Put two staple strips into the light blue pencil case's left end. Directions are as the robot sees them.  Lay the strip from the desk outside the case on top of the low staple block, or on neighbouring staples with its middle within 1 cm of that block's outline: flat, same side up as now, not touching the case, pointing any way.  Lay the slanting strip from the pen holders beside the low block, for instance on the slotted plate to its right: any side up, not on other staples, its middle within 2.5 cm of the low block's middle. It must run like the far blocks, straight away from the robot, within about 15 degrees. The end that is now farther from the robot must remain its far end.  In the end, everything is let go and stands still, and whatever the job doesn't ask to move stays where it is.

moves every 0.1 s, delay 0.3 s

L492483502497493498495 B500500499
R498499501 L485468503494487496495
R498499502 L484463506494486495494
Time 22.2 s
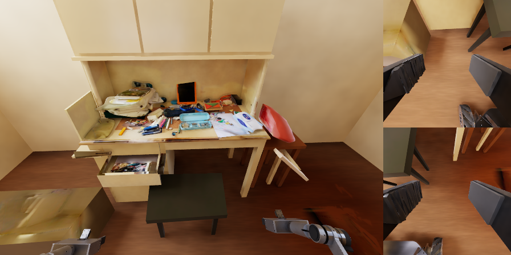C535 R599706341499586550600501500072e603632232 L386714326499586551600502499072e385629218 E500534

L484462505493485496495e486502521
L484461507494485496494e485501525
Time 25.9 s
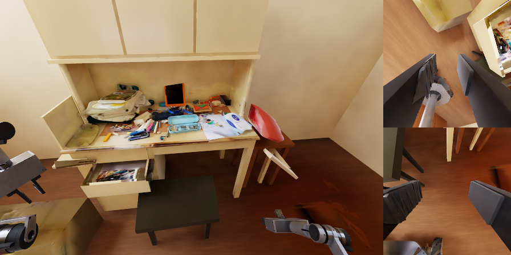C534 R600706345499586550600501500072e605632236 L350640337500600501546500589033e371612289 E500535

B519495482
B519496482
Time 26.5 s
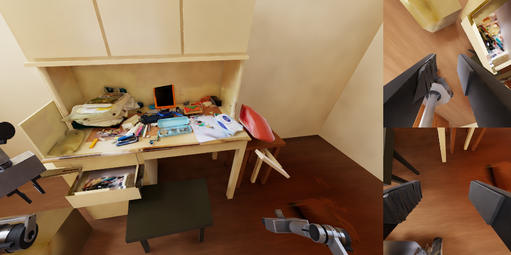C535 R598708341500586550600501499072e602634232 L349642338500600501548500588033e369614289 E500535

B519496482
B519496482
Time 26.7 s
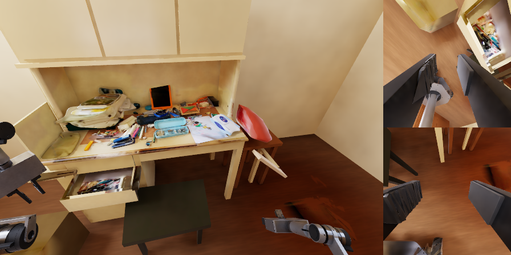C535 R599707342500586550600501499072e603633232 L349641337500600501547500588033e370613289 E500535

B519496482
B519496482
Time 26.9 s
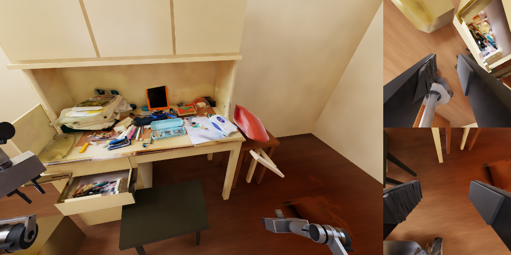C534 R601704342499586550600501500072e605630233 L351638337500600501547500588033e371610288 E500535

B519496482
B519496483
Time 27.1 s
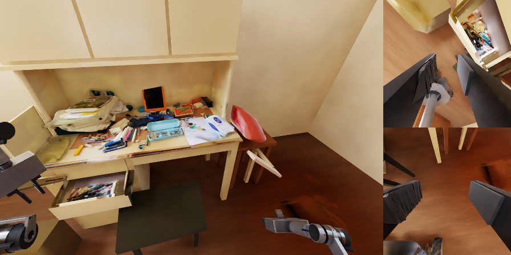C535 R598709339499586550600501500072e602635230 L348643334500600501547500588033e369615285 E500535

B519496483
B518496483
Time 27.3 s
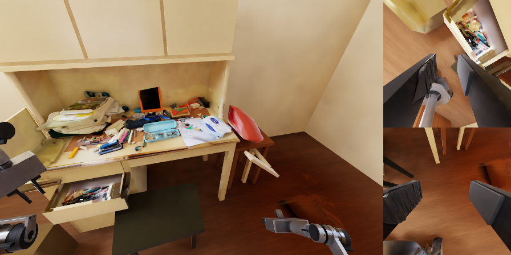C535 R599706344499586550600501500072e604633235 L349641337500600501547500588033e370613289 E500535

B518496482
B518496482
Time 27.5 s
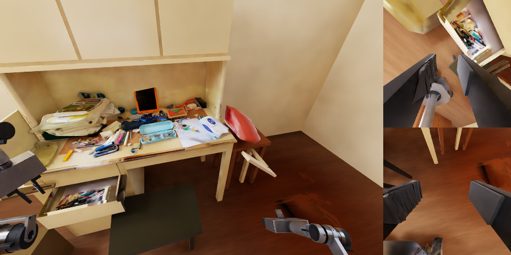C535 R599705341500586550600501498072e602631232 L349639339500600501548500588033e369611290 E500535

B519496482
B519496482
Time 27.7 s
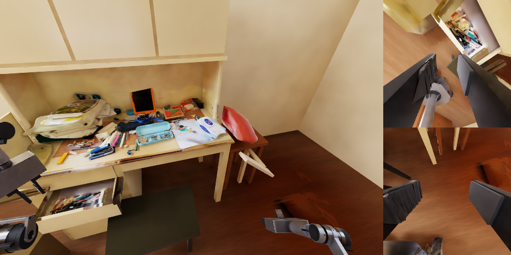C535 R599705345499586550600501501072e605631236 L350639336500600501546500589033e371611288 E500535

B519496483
B519496483
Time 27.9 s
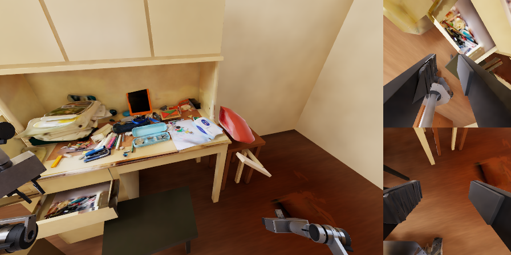C535 R599708342499586550600501500072e604634232 L350642335500600501547500588033e370614287 E500535

B519496483
B519496483
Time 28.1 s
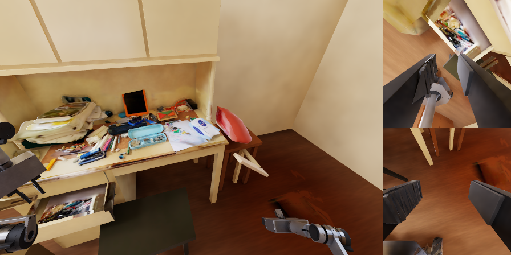C535 R601705343499586550600501500072e605631233 L351640337500600501547500588033e371612289 E500535

B519496482
B519497482
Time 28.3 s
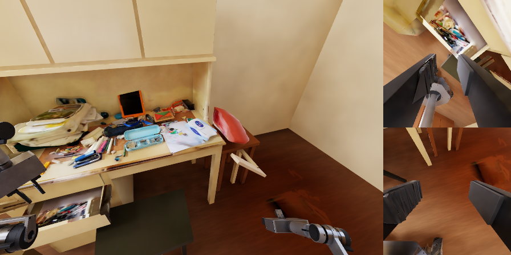C535 R600707342500586550600501499072e604633232 L350641337500600501547500588033e370613288 E500535

B519497482
B518497482
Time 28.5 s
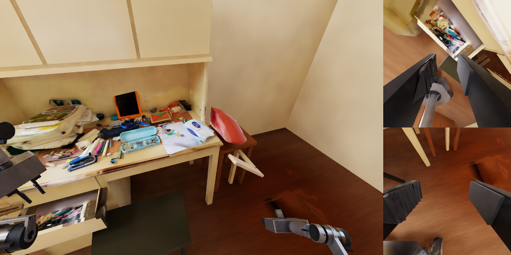C535 R600706344499586550600501500072e604632235 L350640338500600501547500588033e370612290 E500535

B518496483
B518496483
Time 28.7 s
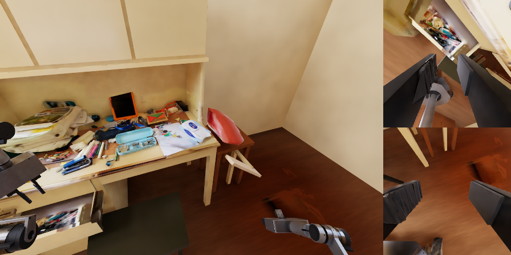C534 R601706342499586550600501500072e606633233 L352641336500600501547500589033e372613287 E500535

B519496483
B519496482
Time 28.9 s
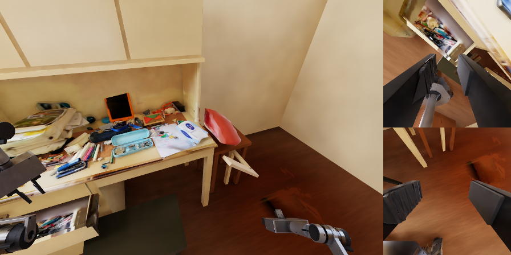C535 R602708342500586550600501499072e606634233 L352642337500600501547500588033e372614289 E500535

B519496482
B519496482
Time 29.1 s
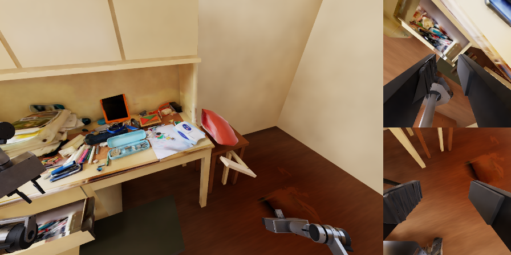C534 R599704341500586550600501499072e603630232 L349638337500600501547500588033e369610289 E500535

B519496482
B519496483
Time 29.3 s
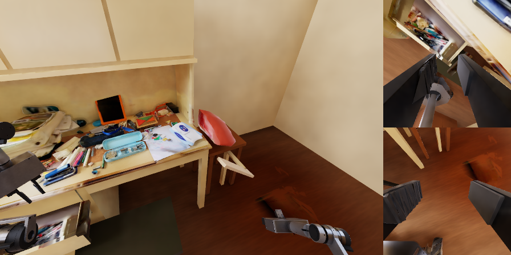C536 R599708341500586550600501499072e603634232 L349642337500600501548500588033e370614289 E500535

B519496483
B519496483
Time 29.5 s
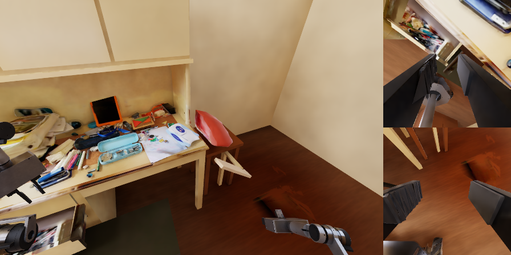C534 R600703341499586550600501500072e604629231 L350637334500600501547500588033e371609286 E500535

B519497482
B519497482
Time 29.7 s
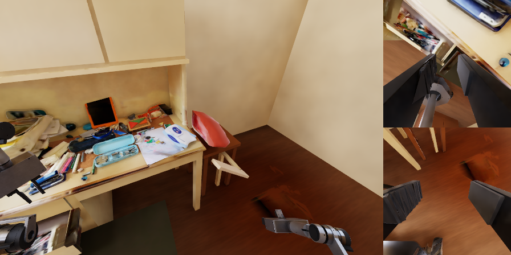C535 R600706344499586550600501501072e605632235 L350640335500600501546500589033e371612287 E500535

B519497482
B519496482
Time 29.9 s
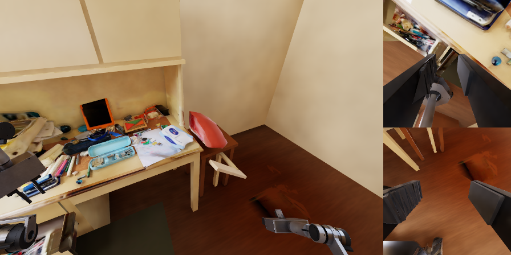C535 R598708342500586550600501499072e602634233 L348642337500600501547500588033e369614289 E500535

B519496483
B519496483
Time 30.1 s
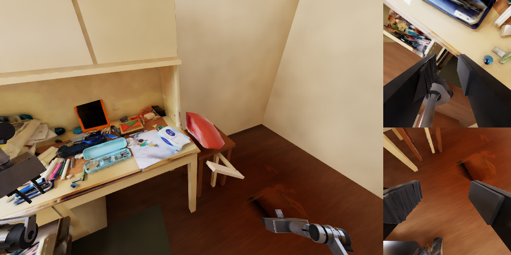C534 R595703342500586550600501499072e599629233 L346637337500600501547500588033e366609289 E500535

B519496483
B518496482
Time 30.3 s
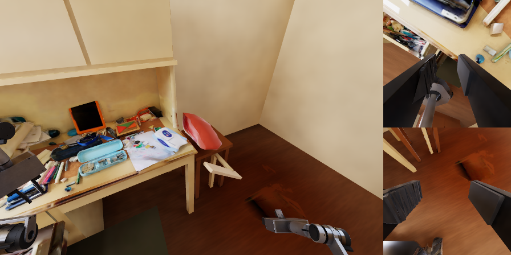C535 R599705346499586550600501500072e604631237 L350639339500600501546500589033e371611290 E500535

B518496482
B518497482
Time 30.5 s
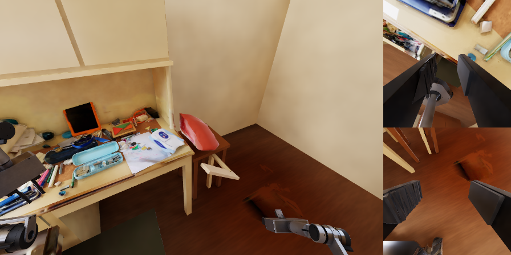C535 R598705341499586550600501500072e602631232 L348639335500600501547500588033e369611286 E500535

B519497482
B519497483
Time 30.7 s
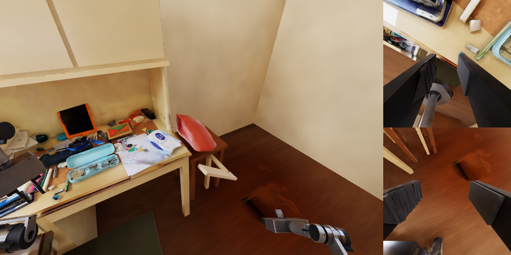C534 R600705345499586550600501500072e605631235 L351639338500600501547500588033e371611290 E500535

B519496483
B514497488
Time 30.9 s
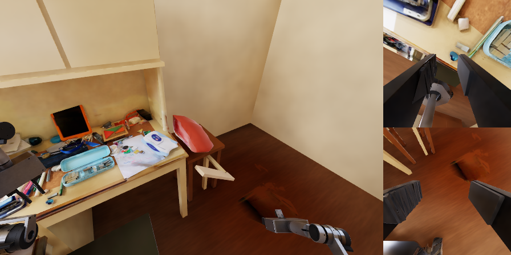C535 R601706340500586550600501499072e604632230 L351640336500600501548500588033e371612288 E500535

B509498492
hold
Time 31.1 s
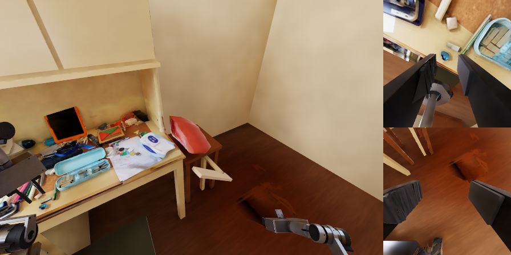C535 R601706340500586550600501499072e604632230 L351640336500600501548500588033e371612288 E500535

hold
hold
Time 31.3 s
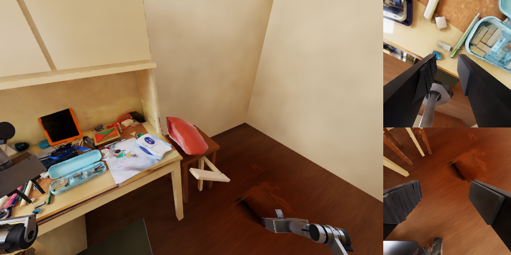C535 R597706343499586550600501500072e601633233 L347641337500600501547500588033e368613289 E500535

hold
hold
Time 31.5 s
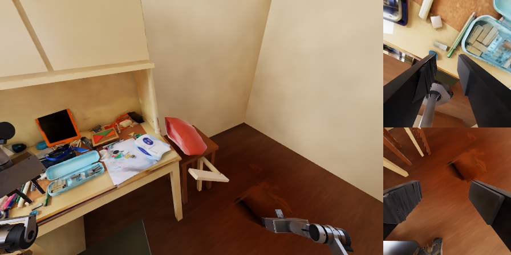C535 R601707347499586550600501500072e606633238 L352641341500600501547500588033e372613293 E500535

L498502500500493499484
L497505500500485499484
L497506500500483500500
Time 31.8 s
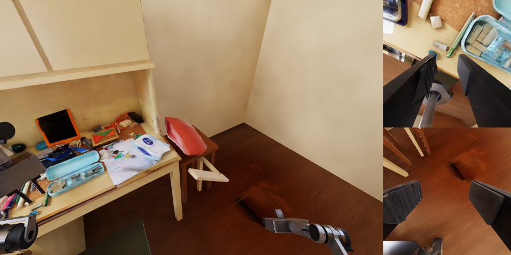C535 R601707347499586550600501500072e606633238 L352641341500600501547500588033e372613293 E500535

L497506500500484500500
L497506500500484500500
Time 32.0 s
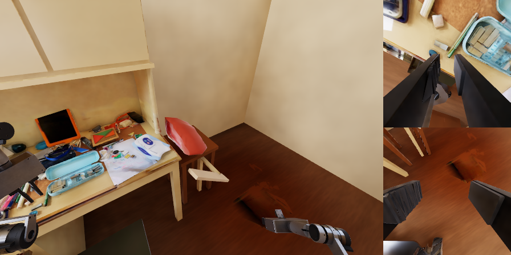C535 R601707347499586550600501500072e606633238 L351642341500600500540500592020e373613293 E500535

L497506500500484500500
L497506499500484500500
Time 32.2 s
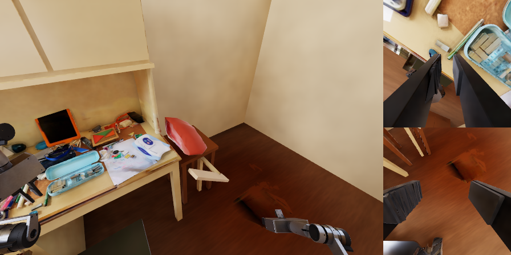C535 R601707347499586550600501500072e606633238 L351643341500600500528500596018e374614293 E500535

L497506499500484500500
L497506500500484499500
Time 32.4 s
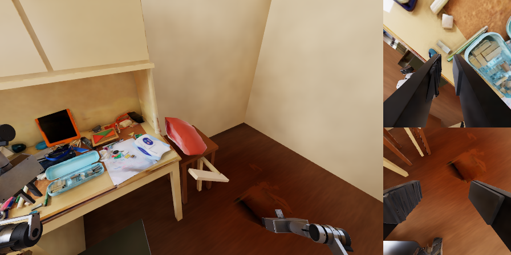C535 R601707347499586550600501500072e606633238 L350644341500600501516499599018e375614293 E500534

L497506500500484499500
L497506500500484500500
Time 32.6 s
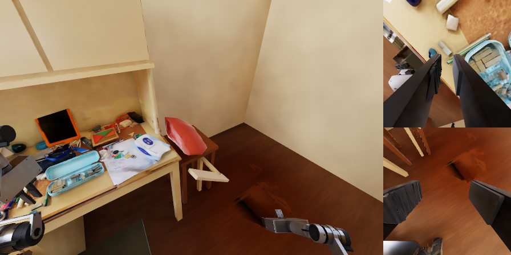C535 R601707347499586550600501500072e606633238 L349645341500600501503499600018e377614294 E500534

L498505500500484500500
L499503499500491500500
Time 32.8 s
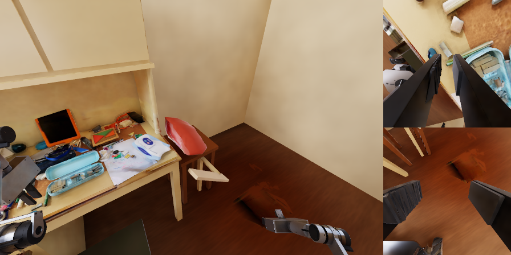C535 R601707347499586550600501500072e606633238 L348647341500600501491499600018e378615294 E500534

L499503499500492500500
L498504500500488500500
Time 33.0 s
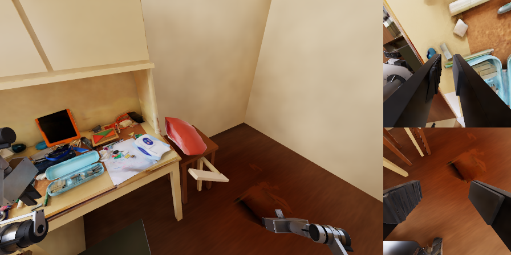C535 R601707347499586550600501500072e606633238 L347648341500600501478499598018e379615294 E500534

L498504500500490500500
L499504500500492500500
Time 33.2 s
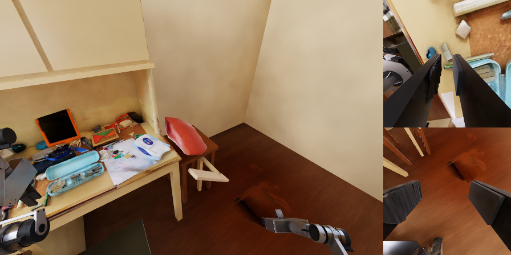C535 R601707347499586550600501500072e606633238 L347649341500600501471499596018e380615294 E500534

L499503500500491500500
L499503500500491500500
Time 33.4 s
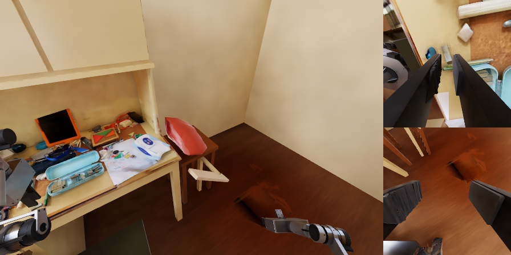C535 R601707347499586550600501500072e606633238 L346649340500600501463499593018e381615294 E500534

L499503500500493500500
L500503500500494500500
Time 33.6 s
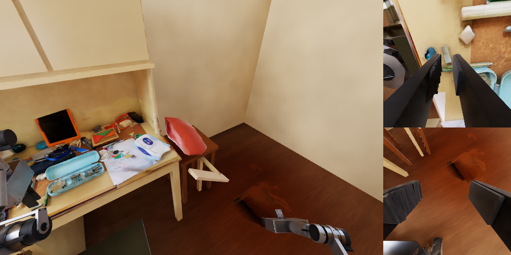C535 R601707347499586550600501500072e606633238 L346650340500600501457499590018e381616295 E500534

L500502500500494500500
L500502500500494499500
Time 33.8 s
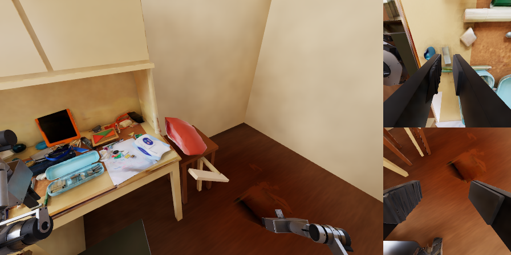C535 R601707347499586550600501500072e606633238 L346651340500600501451499587018e382616295 E500534

L499502500500494499500
L499502500500494500500
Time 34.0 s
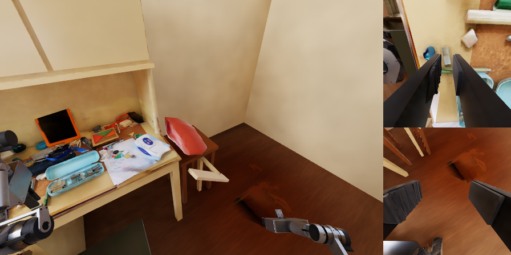C535 R601707347499586550600501500072e606633238 L346651340500600501447499585018e383616295 E500534

L500502500500496500500
L500502500500498500500
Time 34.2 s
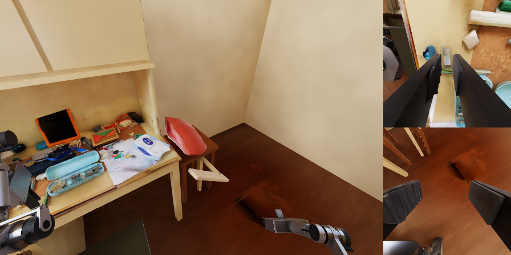C535 R601707347499586550600501500072e606633238 L346652340500600501443499582018e383616295 E500534

L500502500
L500502500500498500500
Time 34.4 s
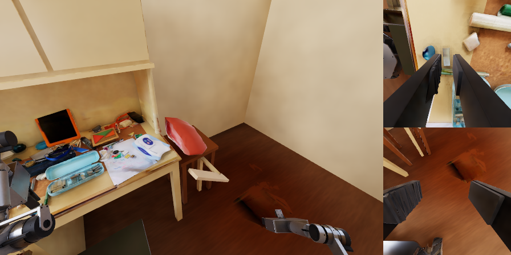C535 R601707347499586550600501500072e606633238 L345652340500600501440499580018e383616295 E500534

L500503500
L500503500500498500500
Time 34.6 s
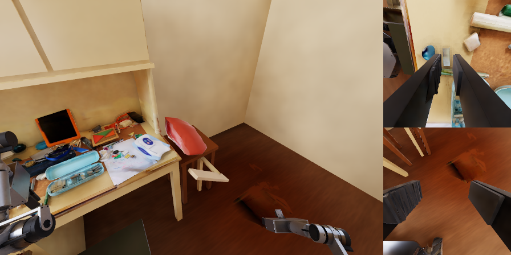C535 R601707347499586550600501500072e606633238 L345653340500600501439499579018e384616295 E500534

L500502500
L500501500
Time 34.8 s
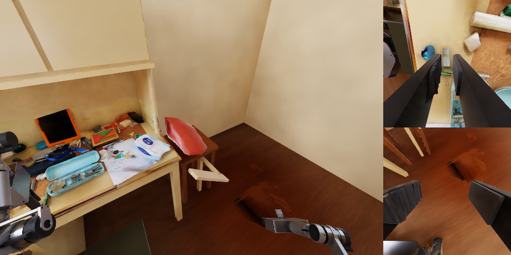C535 R601707347499586550600501500072e606633238 L346653341500600501438499579018e384616295 E500534

hold
hold
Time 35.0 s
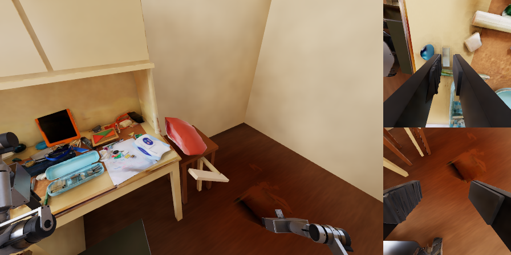C535 R601707347499586550600501500072e606633238 L346654341500600501437499578018e384616295 E500534

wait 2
L501501499499498500500
L500502498499497501500
L500504499
L501505499
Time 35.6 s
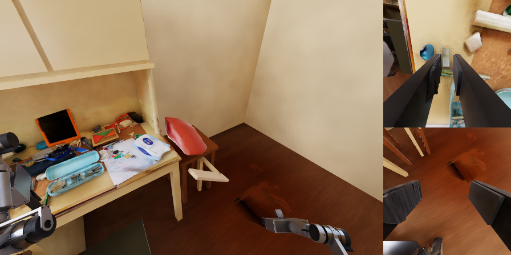C535 R601707347499586550600501500072e606633238 L346654341500600501436499577018e384616295 E500534

L500505499
L500504500
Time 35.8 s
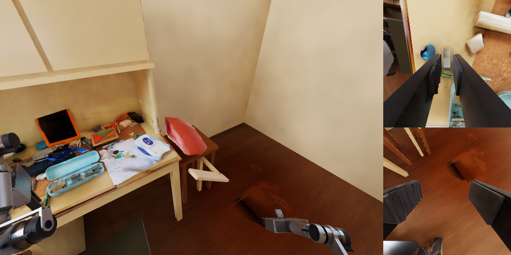C535 R601707347499586550600501500072e606633238 L346655340500600500435499576018e385617295 E500534

L500503500
L500502499
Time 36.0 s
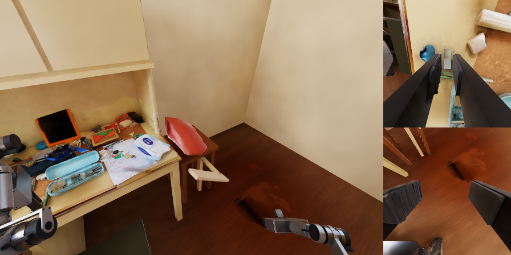C535 R601707347499586550600501500072e606633238 L346656340499600501435499576018e385617294 E500534

L500501499500500500491
L500501500500500500491
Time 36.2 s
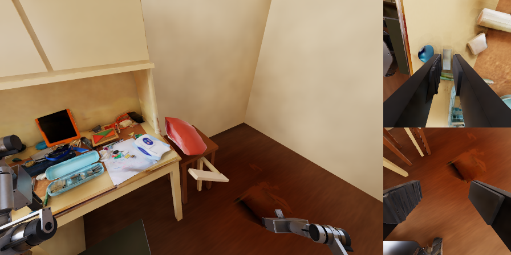C535 R601707347499586550600501500072e606633238 L346656340499600501435499576018e385617294 E500534

hold
hold
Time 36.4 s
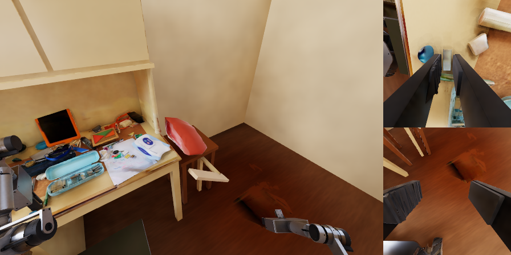C535 R601707347499586550600501500072e606633238 L346657340499600501435499576014e385617294 E500534

hold
L501493501500501500500
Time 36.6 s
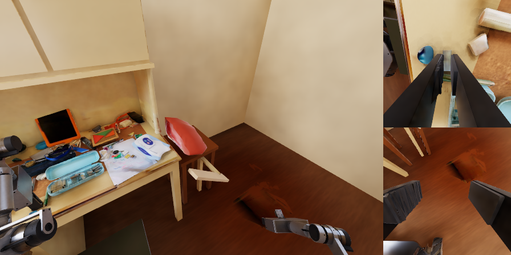C535 R601707347499586550600501500072e606633238 L345657340499600501435499576011e385618294 E500534

L501486502500502500500
L502487505500509500500
L502491506500515500500
L502493507500516500500
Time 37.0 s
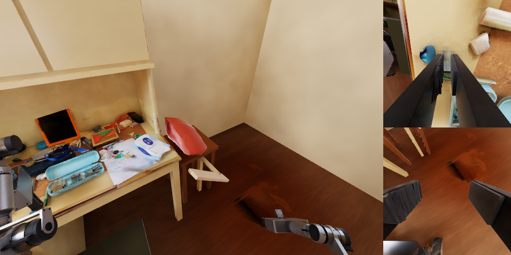C535 R601707347499586550600501500072e606633238 L346656340500600500436500577011e385617294 E500534

L503494508500517500500
L503495507500517500500
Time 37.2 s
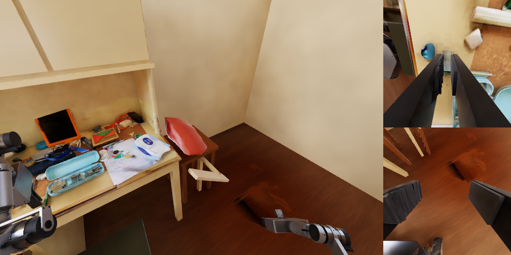C535 R601707347499586550600501500072e606633238 L347653341500600500443500582011e384616295 E500535

L503495507500516500500
L503494508500516500500
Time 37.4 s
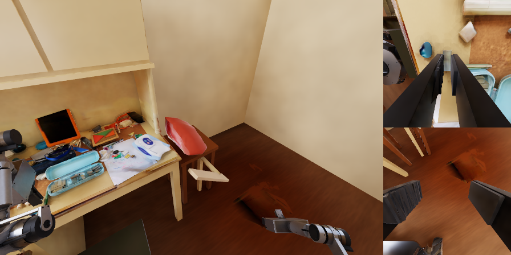C535 R601707347499586550600501500072e606633238 L347652343500600500454500589011e383615296 E500535

L503494508500517500500
L503495508500517500500
